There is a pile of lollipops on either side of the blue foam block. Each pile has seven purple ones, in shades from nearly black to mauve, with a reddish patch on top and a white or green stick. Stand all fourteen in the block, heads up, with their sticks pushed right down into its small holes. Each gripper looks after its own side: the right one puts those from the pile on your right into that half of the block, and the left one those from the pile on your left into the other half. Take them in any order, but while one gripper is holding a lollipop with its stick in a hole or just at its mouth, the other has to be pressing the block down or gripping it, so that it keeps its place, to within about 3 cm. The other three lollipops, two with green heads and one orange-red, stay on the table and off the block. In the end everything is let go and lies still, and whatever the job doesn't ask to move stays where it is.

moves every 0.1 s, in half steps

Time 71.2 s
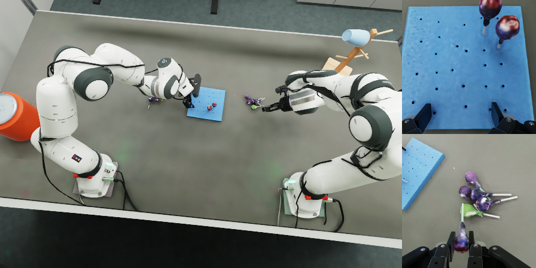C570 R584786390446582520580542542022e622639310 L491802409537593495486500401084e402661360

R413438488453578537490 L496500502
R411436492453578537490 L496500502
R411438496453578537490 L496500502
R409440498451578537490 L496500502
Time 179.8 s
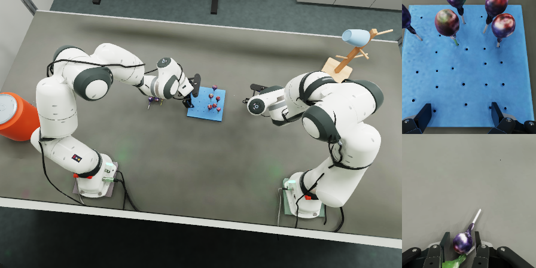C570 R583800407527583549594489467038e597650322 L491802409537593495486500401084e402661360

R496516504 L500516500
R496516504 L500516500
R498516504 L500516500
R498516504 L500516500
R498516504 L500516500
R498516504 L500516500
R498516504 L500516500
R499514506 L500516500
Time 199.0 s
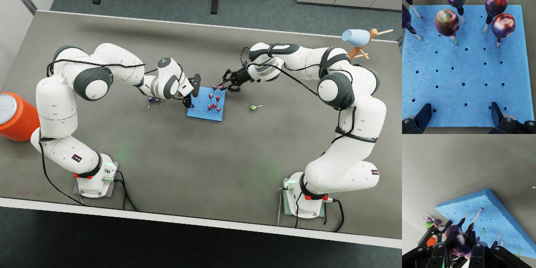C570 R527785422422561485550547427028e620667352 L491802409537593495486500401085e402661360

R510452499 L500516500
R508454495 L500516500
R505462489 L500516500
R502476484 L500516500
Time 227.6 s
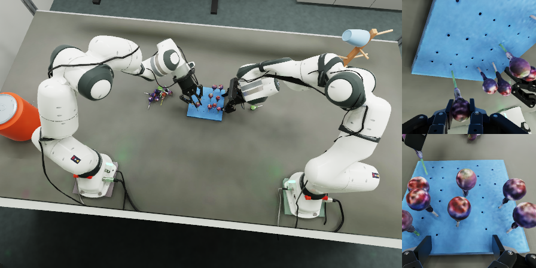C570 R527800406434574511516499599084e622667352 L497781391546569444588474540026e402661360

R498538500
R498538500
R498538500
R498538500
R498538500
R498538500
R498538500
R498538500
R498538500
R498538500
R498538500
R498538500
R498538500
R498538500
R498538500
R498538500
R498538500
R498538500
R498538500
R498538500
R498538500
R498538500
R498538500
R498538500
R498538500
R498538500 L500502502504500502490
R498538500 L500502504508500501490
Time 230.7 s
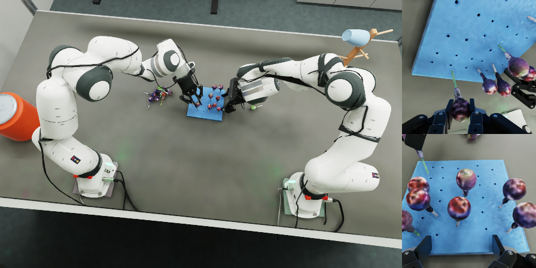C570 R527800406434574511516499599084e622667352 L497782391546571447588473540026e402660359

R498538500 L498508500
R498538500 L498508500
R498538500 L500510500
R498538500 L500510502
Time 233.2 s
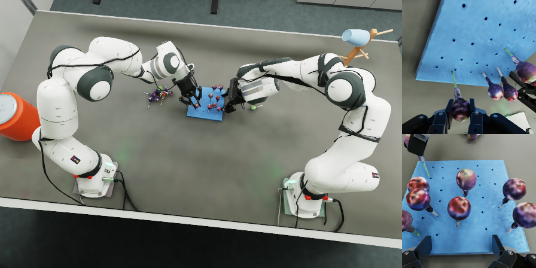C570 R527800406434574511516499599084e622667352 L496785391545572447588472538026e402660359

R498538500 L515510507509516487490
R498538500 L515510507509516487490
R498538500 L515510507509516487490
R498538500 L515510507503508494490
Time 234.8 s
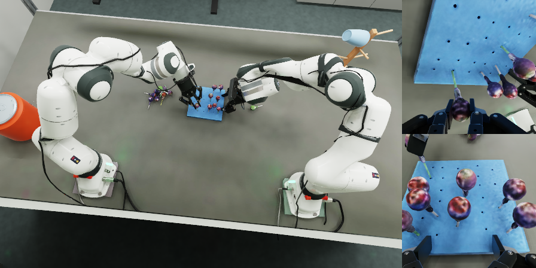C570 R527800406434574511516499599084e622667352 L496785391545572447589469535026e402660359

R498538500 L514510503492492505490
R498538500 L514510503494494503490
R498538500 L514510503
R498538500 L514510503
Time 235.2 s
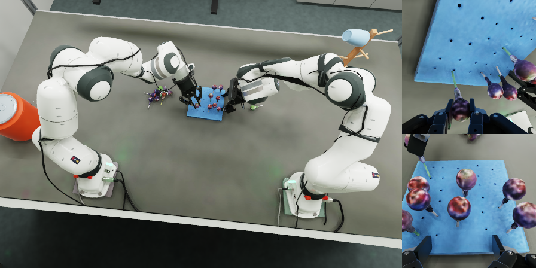C570 R527800406434574511516499599084e622667352 L496785391545572447588471537026e402660359

R498538500 L514510503
R498538500 L514510503
R498538500 L514510503
R498538500 L514510503
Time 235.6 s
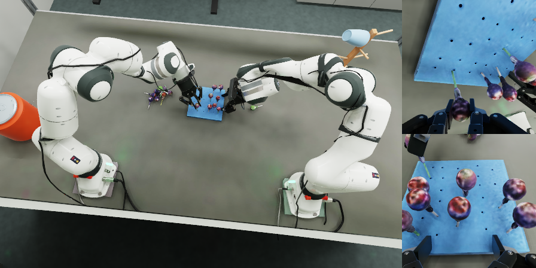C570 R527800406434574511516499599084e622667352 L496785391545572447588472538026e402660359

R498538500 L512510503
R498538500 L510510503
R498538500 L510510503
R498538500 L510510501
R498538500 L510508503500504496490
R498538500 L510510503501506494490
R498538500 L510510503503508492490
R498538500 L510510503505510491490
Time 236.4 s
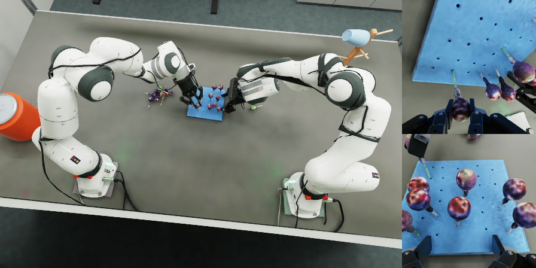C570 R527800406434574511516499599084e622667352 L497785391545572447588472538026e403661360

R498538500 L508510501505512489490
R498538500 L508510501505512489490
R498538500 L508506503505510491490
R498538500 L508500503503508492490
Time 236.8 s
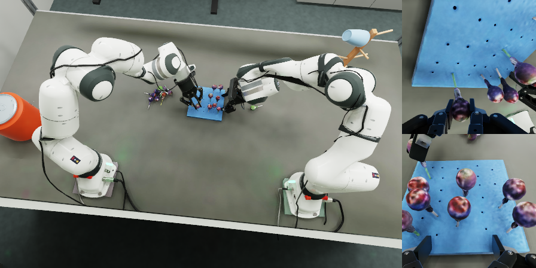C570 R527800406434574511516499599084e622667352 L497787391545572447589470535026e403662360

R498538500 L508494503503506494490
R498538500 L508492503503506494490
R498538500 L508492503503506494490
R498538500 L508492503503506494490
R498538500 L508492503503506494490
R498538500 L508492503503506494490
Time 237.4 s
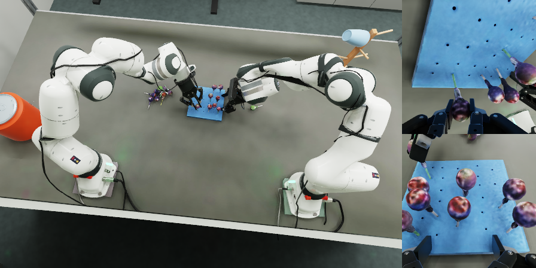C570 R527800406434574511516499599084e622667352 L497787391545572447589469534026e403662360

R498538500 L508492503503504494490
R498538500 L511492505501502494490
R498538500 L511492505
R498538500 L511492505
R498538500 L507496505498496498490
R498538500 L505502506494492503490
R498538500 L503508506493486507490
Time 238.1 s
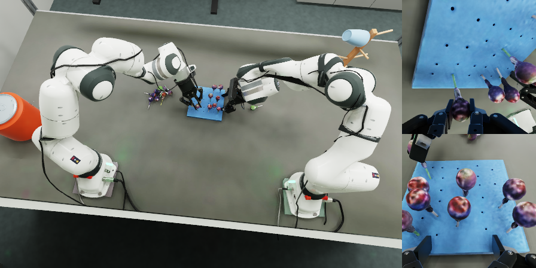C570 R527800406434574511516499599084e622667352 L497787391545572447589469533026e403662360

R498538500 L502508504491486507490
R498538500 L500510504492488505490
R498538500 L500510502494490503490
R498538500 L500508502494492503490
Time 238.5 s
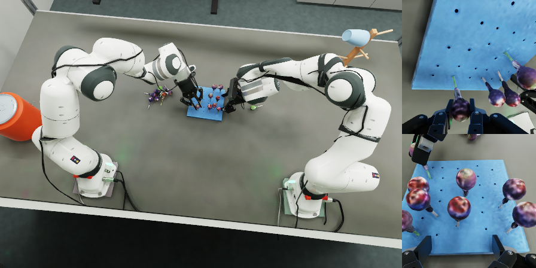C570 R527800406434574511516499599084e622667352 L497788391545572447589471535026e404663361

R498538500 L500508502494492503490
R498538500 L500508502494492503490
R498538500 L500508502496492502490
R498538500 L500508502496492502490
R498538500 L498508502496494502490
R498538500 L498508502496494502490
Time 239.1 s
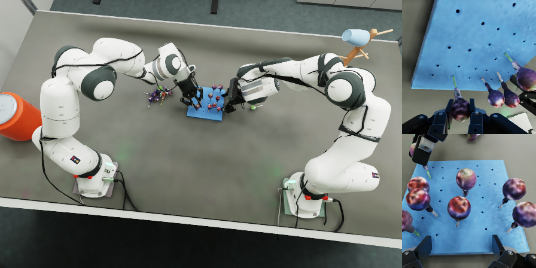C570 R527800406434574511516499599084e622667352 L497788391545572447588471537026e404663361

R498538500 L498508502496494502490
R498538500 L498506500498496502514
R498538500 L498502500498496502508
R498538500 L491486509498496502508
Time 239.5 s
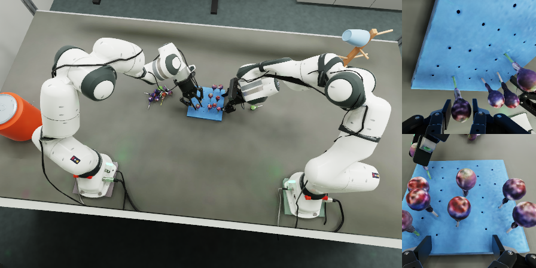C570 R527800406434574511516499599084e622667352 L497788391545572447588472537034e404663361

R498538500 L484470518
R498538500 L467448533501492508500
R498538500 L450428543503490516500
R498538500 L426430545513482537500
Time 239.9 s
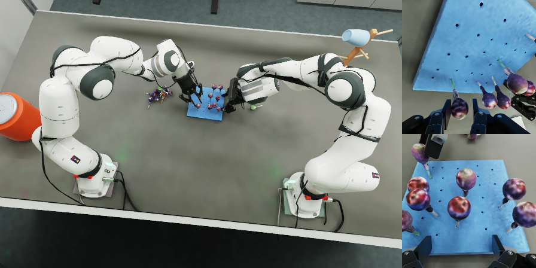C570 R527800406434574511516499599084e622667352 L496785397545574450588474540034e402661360

R498538500 L410436543523474556500
R498538500 L405450535530466567500
R498538500 L406466527539460573500
R498538500 L408482521545454570500
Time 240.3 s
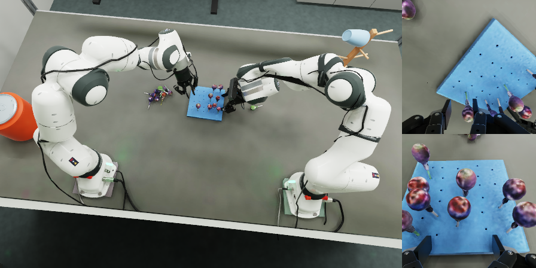C570 R527800406434574511516499599084e622667352 L485780406524592468585495552034e401655352

R498538500 L404492521548452566500
R498538500 L402502523550452560500
R498538500 L398508528551450555500
R498538500 L398514530555450551500
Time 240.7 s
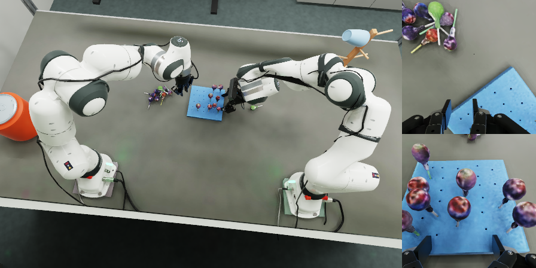C570 R527800406434574511516499599084e622667352 L475782411497600496570505571034e404652344

R498538500 L400518531559452547500
R498538500 L404526531560454543500
R498538500 L407534533562456538500
R498538500 L424544529545468528500
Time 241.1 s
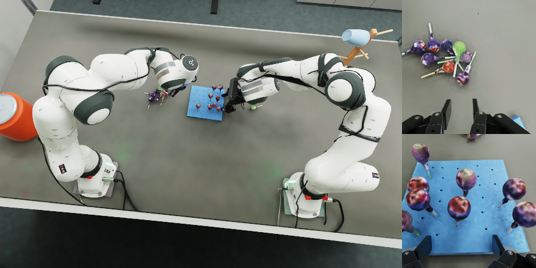C570 R527800406434574511516499599084e622667352 L464786416473594522553495585034e409653339

R498538500 L440550528530478517500
R498538500 L456536522515488509500
R498538500 L464518521509494505500
R498538500 L471498517506496503500
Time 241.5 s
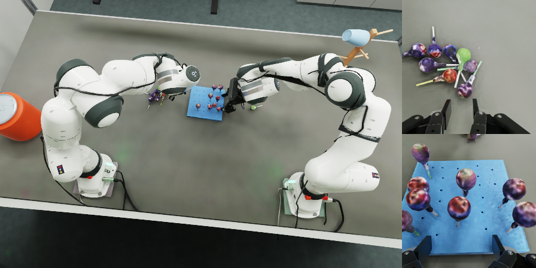C570 R527800406434574511516499599084e622667352 L460793418467590527548491587034e414656338

R498538500 L477488512506496501500
R498538500 L479484510506496501500
R498538500 L481486510506498501500
R498538500 L481486508506498501500
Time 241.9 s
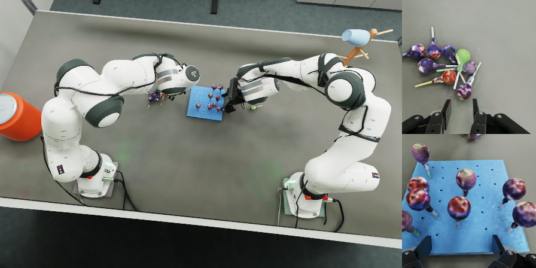C570 R527800406434574511516499599084e622667352 L460793418467590528548491587034e414656338

R498538500 L481486508504498502500
R498538500 L479486508504498502500
R498538500 L478486506504498502500
R498538500 L478486506504498502500
R498538500 L478486506504498502500
R498538500 L478486506504496504500
R498538500 L478486506504496504500
R498538500 L480486504
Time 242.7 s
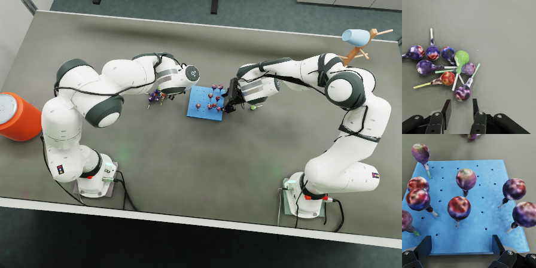C570 R527800406434574511516499599084e622667352 L459793419467590528547490587034e414656338

R498538500 L482488502
R498538500 L484488501
R498538500 L484488498
R498538500 L486490497
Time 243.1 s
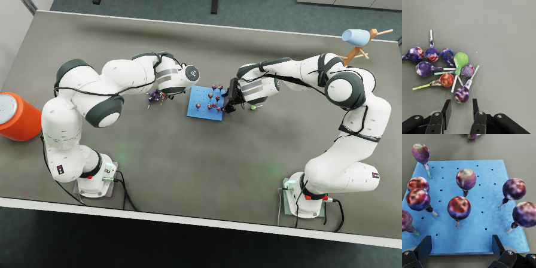C570 R527800406434574511516499599084e622667352 L459793420466590529547489588034e414656338

R498538500 L486490497
R498538500 L486490497
R498538500 L486490495
R498538500 L486490495
R498538500 L486490495
R498538500 L487492493
R498538500 L487492493
R498538500 L488502497497496514500
R498538500 L488510501492492527500
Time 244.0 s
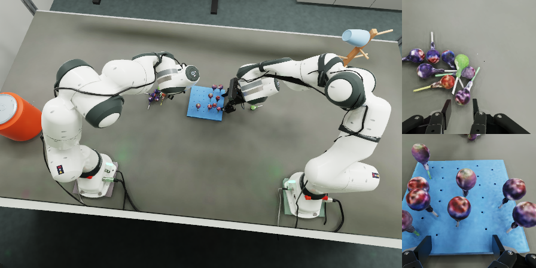C570 R527800406434574511516499599084e622667352 L457792420464589528546491588034e415657338

R498538500 L489526507493490529500
R498538500 L499540514492492527500
R498538500 L505546510492494517500
R498538500 L501548506493496511500
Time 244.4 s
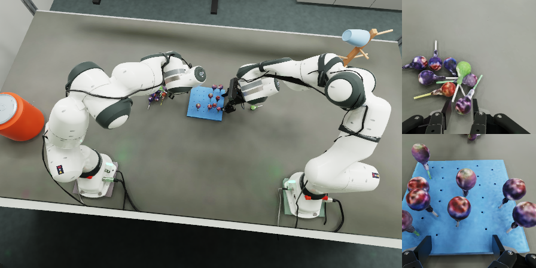C570 R527800406434574511516499599084e622667352 L456795421453584527544496590034e420662340

R498538500 L498542502493498507500
R498538500 L494532501492498503500
R498538500 L494526501492496501500
R498538500 L494524501492496499500
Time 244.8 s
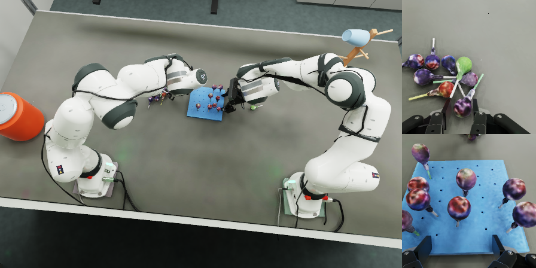C570 R527800406434574511516499599084e622667352 L455799422451583526544498590034e422665341

R498538500 L496524502494496499500
R498538500 L498526502494498499500
R498538500 L498530502494498499500
R498538500 L502526502494498497500
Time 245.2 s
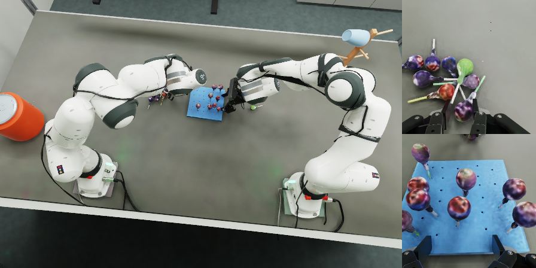C570 R527800406434574511516499599084e622667352 L453800422450582526544499590034e423665341

R498538500 L504524502494498497500
R498538500 L504520502494498497500
R498538500 L506516501494498497500
R498538500 L506516499494498497500
R498538500 L506516499494498497500
R498538500 L506516499494498497500
R500538500 L506516499494498497500
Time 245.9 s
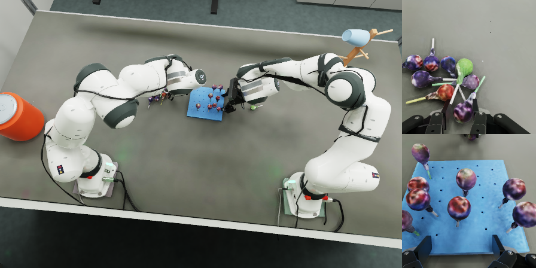C570 R527800406434574511516499599084e622667352 L453801422450583526544499590034e423666342

R498538500 L506516499494498497500
R500538500 L506516499494500497500
R500538500 L504512500
R498538500 L504508500
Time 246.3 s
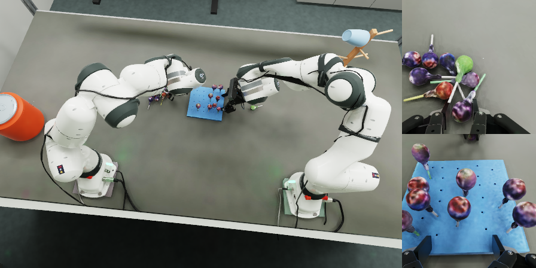C570 R527800406434574511516499599084e622667352 L454803423451584524543500590034e423667343

R498538500 L504502498
R498538500 L502502496
R500538500 L502502496
R500538500 L502502496
R498538500 L502502496
R498538500 L502502496
R498538500 L502502496
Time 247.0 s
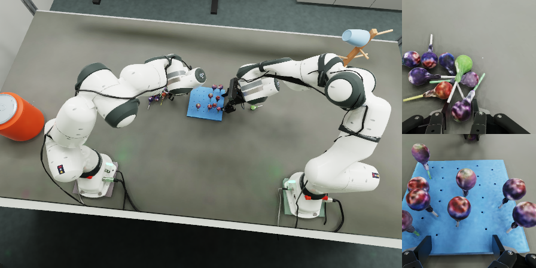C570 R527800406434574511516499599084e622667352 L454803423451584524543500590034e423667343

R498538500
R500538500
R498538500 L502502498500500500466
R500538500 L500502498500500500466
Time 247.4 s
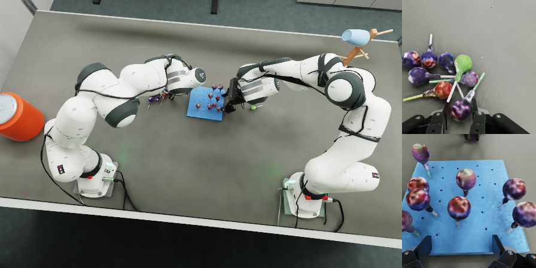C570 R527800406434574511516499599084e622667352 L454803423451584524543500590029e423667343

R498538500 L500502496500500500468
R498538500 L496504496500500500474
R500538500 L496504496500500500474
R500538500 L496504496500500500474
R500538500 L496504496
R498538500 L496504496
R498538500 L496504496
R500538500 L496504496
R500538500 L496504496
R498538500 L496504496
R500538500 L496504496
R500538500 L496504496
R500538500 L496504496
R498538500 L496504496
R500538500 L496504496
R500538500 L496504496
R498538500 L498484496
R498538500 L501464494
R498538500 L509438489497498494490
R500538500 L514410483493494487490
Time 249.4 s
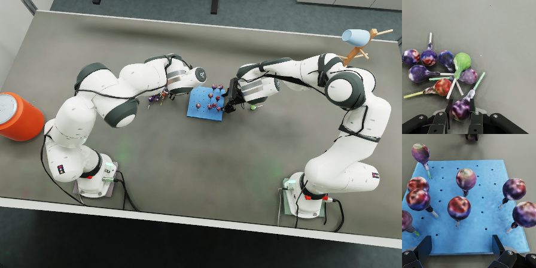C570 R527800406434574511516499599084e622667352 L456801422453585523543500590026e422665343

R500538500 L529390469481486466490
R500538500 L536378454471478448490
R500538500 L535384445462474435490
R498538500 L530394437457470430490
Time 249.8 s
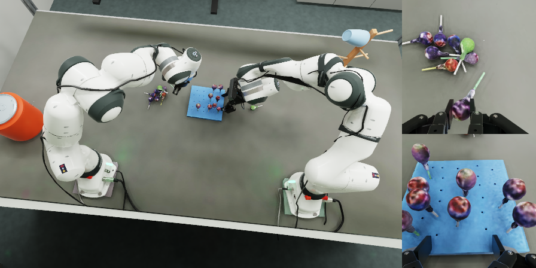C570 R527800406434574511516499599084e622667352 L466787418475597505533504594026e412657343

R500538500 L530414435455468428490
R500538500 L534432431453468428490
R500538500 L538448430449468432490
R500538500 L542460432448470435490
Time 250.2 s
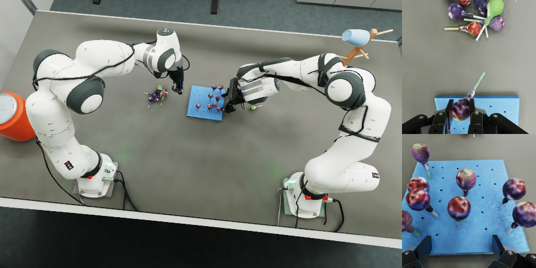C570 R527800406434574511516499599084e622667352 L474778410516596478521519596026e400650346

R500538500 L542470432444472439490
R500538500 L543474428440474441490
R500538500 L549484425438478443490
R500538500 L555498427437480446490
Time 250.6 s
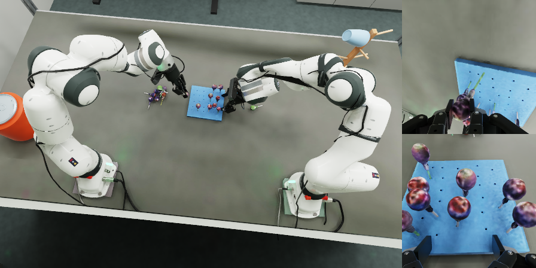C570 R527800406434574511516499599084e622667352 L482774401551575457517541590026e396651351

R500538500 L548520437454488464490
R500538500 L539538448470494481490
R500538500 L529534463485500491490
R500538500 L525522472492502497490
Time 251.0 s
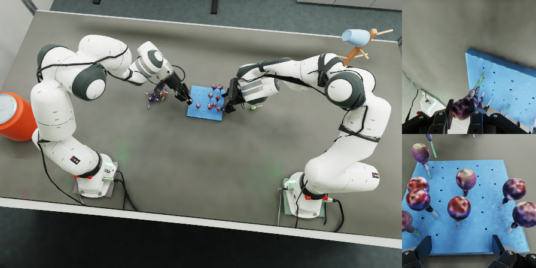C570 R527800406434574511516499599084e622667352 L487780395561561449518552584026e398656357

R500538500 L517506484
R500538500 L509498491
R500538500 L505496493
R500538500 L503496494
R500538500 L503496494
R500538500 L503496494
R500538500 L503496494
R498538500 L503496492
R500538500 L503496490496502496490
R500538500 L505496486495502490490
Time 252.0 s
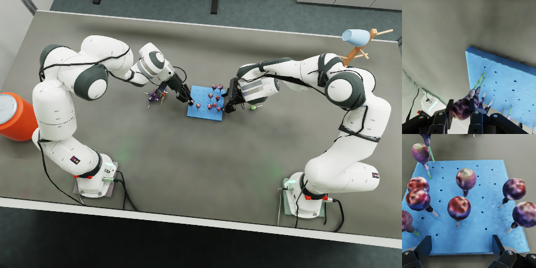C570 R527800406434574511516499599084e622667352 L489781394562559449519552583026e399657358

R500538500 L503498486495502490490
R500538500 L499502488495502494490
R500538500 L495502490
R500538500 L495500490
